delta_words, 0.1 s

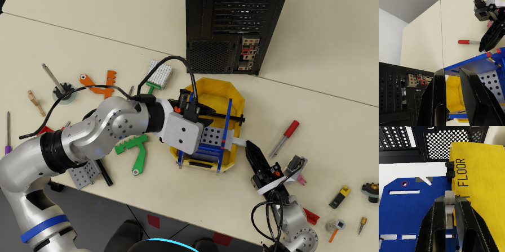R 129 833 239, -44 0 90, -2 100 -1, 8. L 34 662 245, 83 51 21, -23 66 -72, 15. Camera 942, 0 95 32, 100 0 0

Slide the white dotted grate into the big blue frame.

R left 7 down 1 away 2 tipaway 0 close 8 L right 0 tipaway 0 close 1
